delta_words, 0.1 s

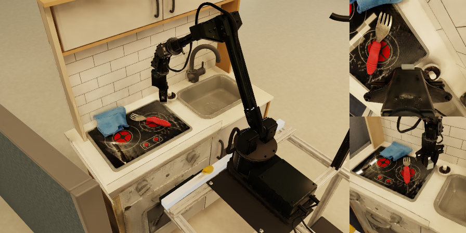R -38 607 798, -2 100 1, -1 -1 100, 24. Camera 660, 0 66 75, 100 0 0

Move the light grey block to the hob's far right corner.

R left 19 down 25 away 9 ccw 4 tipright 1 close 10
